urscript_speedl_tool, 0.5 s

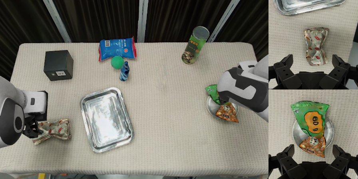R 407 782 278, 1 100 -1, 99 -1 13, 85. L -341 740 187, 2 100 0, 11 0 -99, 85. Camera 891, 1 92 39, 100 -1 0

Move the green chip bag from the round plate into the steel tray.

speedl(in_tool([0.004, 0.005, 0.007, 0.00, -0.01, -0.05]), a=5) # right
rq_move(0) # right
speedl(in_tool([0.000, 0.000, -0.016, 0.00, 0.00, 0.00]), a=5) # left
rq_move(0) # left
